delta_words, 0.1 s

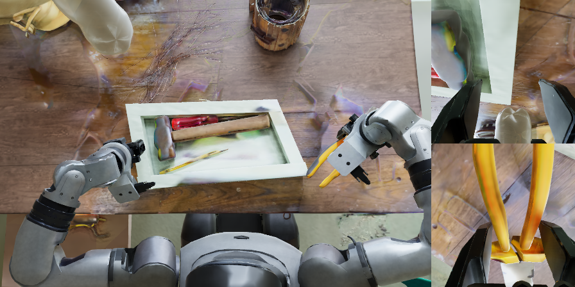R 229 739 85, -7 99 -10, -70 2 72, 40. L -232 742 83, -3 95 32, -98 3 -19, 49. Camera 858, -6 99 12, 100 6 0

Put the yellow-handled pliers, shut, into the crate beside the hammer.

R left 20 up 5 away 1 tipaway 1 cw 2 close 40 L left 9 up 3 away 1 tipaway 0 open 1
